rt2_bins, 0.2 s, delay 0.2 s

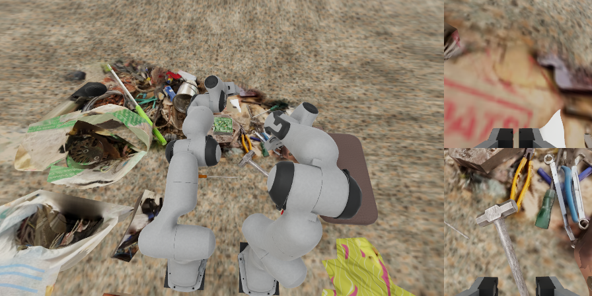R 476 -226 199, -8 25 -97, 53 -81 -25, 28. L 859 50 84, 43 -22 -87, 11 -95 29, 4. Camera -118 13 1224, 48 2 -88, 7 -100 1

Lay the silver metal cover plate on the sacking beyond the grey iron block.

0 128 128 128 128 128 128 164 128 134 119 133 128 129 255
